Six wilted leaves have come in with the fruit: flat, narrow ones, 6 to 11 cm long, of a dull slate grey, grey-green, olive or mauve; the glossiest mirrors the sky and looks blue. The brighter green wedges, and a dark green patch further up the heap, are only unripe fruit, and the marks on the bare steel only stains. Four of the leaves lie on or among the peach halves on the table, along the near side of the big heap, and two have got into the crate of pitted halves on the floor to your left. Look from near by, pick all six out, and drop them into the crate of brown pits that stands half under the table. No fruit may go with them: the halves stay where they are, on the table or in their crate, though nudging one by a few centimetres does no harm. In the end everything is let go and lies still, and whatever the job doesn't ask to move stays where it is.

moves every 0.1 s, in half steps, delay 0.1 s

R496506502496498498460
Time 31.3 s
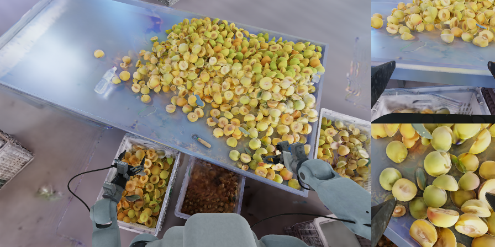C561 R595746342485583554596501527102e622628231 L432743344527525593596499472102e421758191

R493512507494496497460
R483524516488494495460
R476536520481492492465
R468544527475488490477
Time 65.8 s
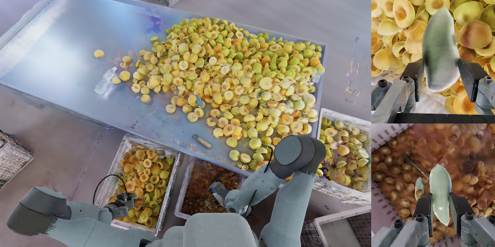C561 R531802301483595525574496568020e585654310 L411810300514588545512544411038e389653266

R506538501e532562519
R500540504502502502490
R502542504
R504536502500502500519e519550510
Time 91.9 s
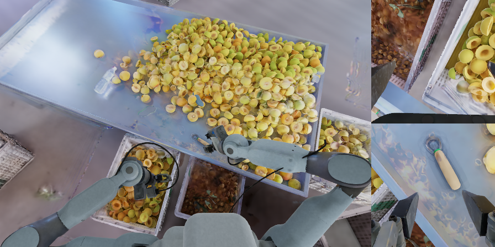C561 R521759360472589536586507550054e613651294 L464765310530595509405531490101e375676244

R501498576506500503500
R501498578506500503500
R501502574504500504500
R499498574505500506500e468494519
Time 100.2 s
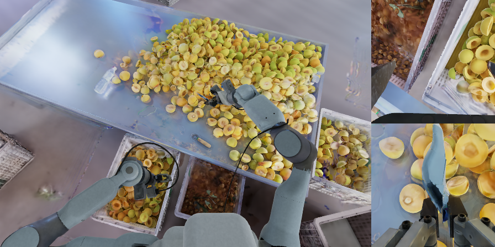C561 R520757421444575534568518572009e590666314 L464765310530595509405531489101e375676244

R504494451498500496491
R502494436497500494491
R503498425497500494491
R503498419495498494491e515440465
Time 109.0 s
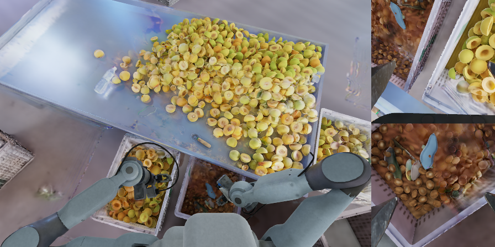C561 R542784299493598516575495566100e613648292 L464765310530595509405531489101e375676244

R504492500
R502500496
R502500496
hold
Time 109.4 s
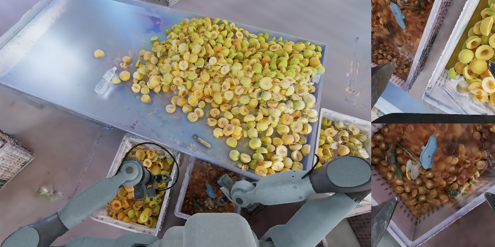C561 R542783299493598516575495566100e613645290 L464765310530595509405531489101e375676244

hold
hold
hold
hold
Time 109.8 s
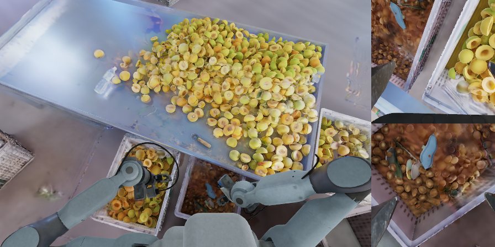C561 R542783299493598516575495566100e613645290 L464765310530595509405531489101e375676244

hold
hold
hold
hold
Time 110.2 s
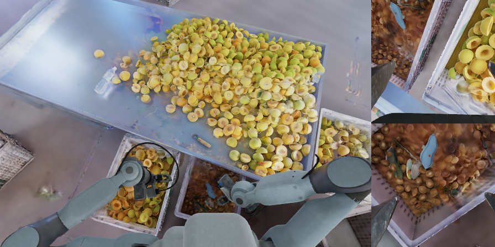C561 R542783299493598516575495566100e613645290 L464765310530595509405531489101e375676244

hold
hold
hold
hold
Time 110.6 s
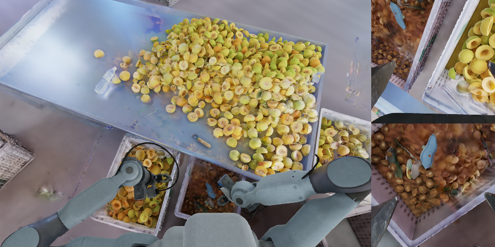C561 R542783299493598516575495566100e613645290 L464765310530595509405531489101e375676244

done
